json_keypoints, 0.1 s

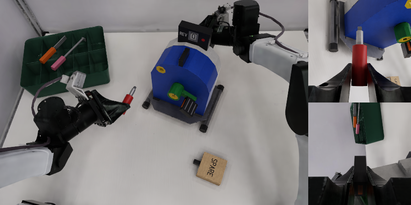R 529 -32 172, 39 88 -26, -10 -24 -97, 16. L 317 142 130, 74 -65 -18, -37 -62 69, 22. Camera -3 6 703, 50 7 -86, 4 -100 -5
{"right": {"points": [482.2, -138.5, 202.6, 530.7, -28.1, 189.0, 527.0, -36.6, 154.3]}, "left": {"points": [228.7, 219.8, 151.7, 309.7, 129.1, 144.1, 325.2, 155.1, 115.3]}}

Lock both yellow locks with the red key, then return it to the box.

{"right": {"points": [482.3, -138.6, 202.7, 530.0, -29.7, 183.1, 527.7, -35.2, 160.6]}, "left": {"points": [212.1, 208.0, 171.1, 293.3, 119.3, 164.9, 298.9, 127.9, 147.7]}}
